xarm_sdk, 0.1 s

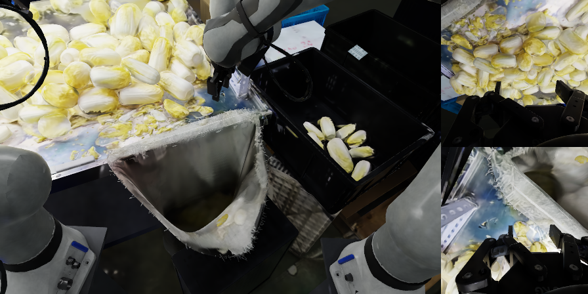R 479 1 123, 7 5 -100, -90 43 -4, 62. L 350 431 404, 47 1 -88, -2 100 0, 88. Camera -194 -10 710, 62 0 -79, 4 -100 2
right.set_servo_cartesian([479.3, 0.6, 123.2, -177.7, 4.0, -115.6])
right.set_gripper_position(599)
left.set_servo_cartesian([350.4, 430.8, 404.2, -179.8, 28.4, -178.7])
left.set_gripper_position(850)

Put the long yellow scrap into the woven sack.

right.set_servo_cartesian([488.9, 23.3, 96.9, -178.9, 2.4, -111.7])
right.set_gripper_position(604)
